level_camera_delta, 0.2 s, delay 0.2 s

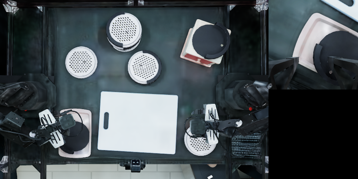R 251 792 -110, -39 92 -3, 5 -1 -100, 50. L -316 803 -122, 19 98 9, 43 0 -90, 60. Camera 867, -1 100 3, 100 1 0

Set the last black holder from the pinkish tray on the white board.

R501501492501500500501 L500504489500499500501
